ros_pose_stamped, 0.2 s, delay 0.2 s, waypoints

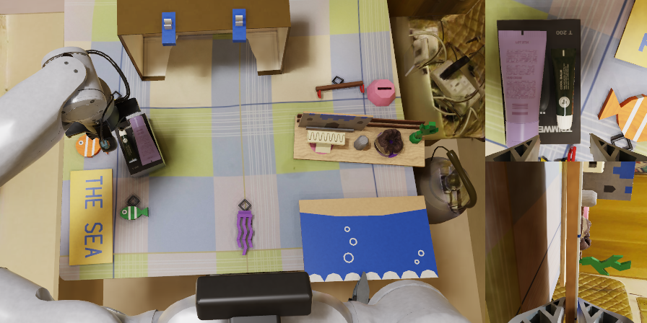R 63 -242 56, 95 -26 -15, 15 0 99, 5. L 383 261 160, 0 0 -100, -33 94 -1, 26. Camera 91 11 1116, 22 -1 -98, -5 -100 0
right_pose: {position: {x: 0.0633, y: -0.2421, z: 0.0560}, orientation: {x: 0.593, y: 0.472, z: 0.387, w: 0.526}}
right_gripper: {position: 0.0049}
left_pose: {position: {x: 0.3827, y: 0.2609, z: 0.1595}, orientation: {x: -0.167, y: 0.986, z: -0.003, w: 0.001}}
left_gripper: {position: 0.0260}

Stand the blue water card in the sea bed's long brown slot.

right_pose: {position: {x: 0.0636, y: -0.2439, z: 0.0609}, orientation: {x: 0.592, y: 0.474, z: 0.383, w: 0.527}}
right_gripper: {position: 0.0000}
left_pose: {position: {x: 0.3827, y: 0.2605, z: 0.1592}, orientation: {x: -0.172, y: 0.985, z: 0.001, w: 0.002}}
left_gripper: {position: 0.0256}
